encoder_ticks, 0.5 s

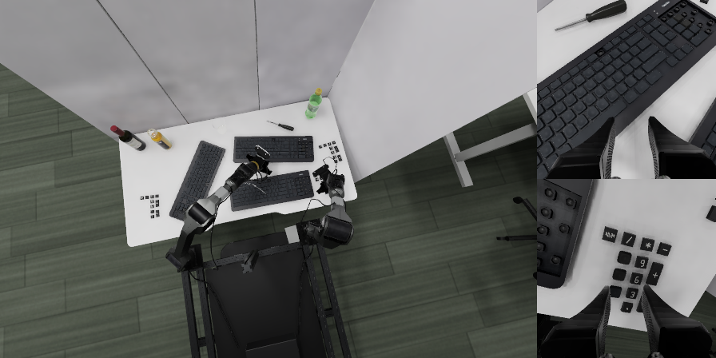R joints -27 85 -36 -10 39 -42, 205 -432 66, 9 -10 -99, 37 -92 13, 30. L joints -51 132 -105 3 29 -1, 385 -146 75, 37 -44 -82, -76 -65 0, 32. Camera 49 -102 1230, 20 -4 -98, -19 -98 0
1738,3010,1636,1939,2496,1570,30,1464,3553,858,2085,2380,2039,32

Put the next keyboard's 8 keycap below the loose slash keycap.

1846,3146,1425,1978,2606,1392,31,1500,3656,733,2086,2337,2039,31
